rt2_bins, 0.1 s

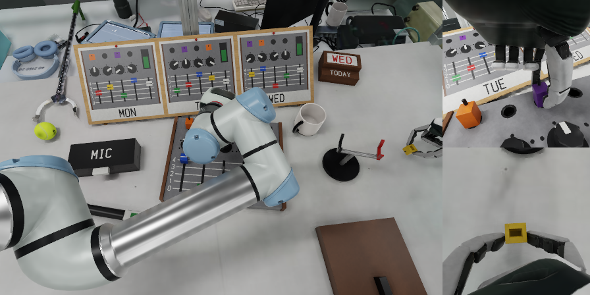R 442 -683 58, -4 50 -87, 100 9 0, 24, tips 26 108 204, 29 146 205, 11 102 144, -14 105 142, -31 108 141. L 610 -76 65, 0 1 -100, 98 -19 0, 46, tips -31 93 214, -34 152 215, -14 98 148, 10 103 143, 26 109 141. Camera 157 -4 779, 46 -5 -89, -12 -99 0

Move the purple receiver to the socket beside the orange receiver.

0 128 128 128 128 128 128 223 128 128 128 128 128 128 128 128 128 128 128 128 128 128 128 128 128 128 128 128 128 141 128 128 128 128 128 128 128 128 128 128 128 128 128 128 128
